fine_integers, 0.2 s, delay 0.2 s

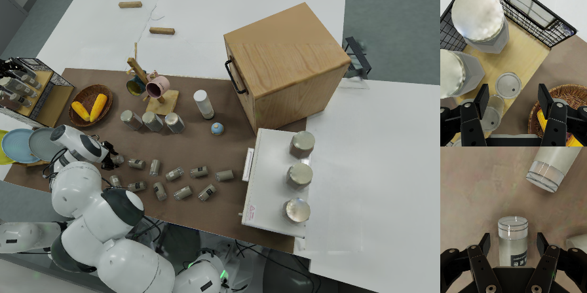R 406 183 22, -1 0 -100, -90 -43 1, 68. L 721 727 266, 30 20 -93, 58 -81 1, 64. Camera 246 -572 936, 31 23 -92, 20 -96 -17
40569,18300,2228,26530,-16776,-169,6759,72089,72691,26564,-28474,-9185,-5378,6395

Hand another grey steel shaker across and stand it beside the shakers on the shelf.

41130,18412,1880,26506,-16768,-42,1221,69166,60978,29694,-31712,-7781,-7021,6785
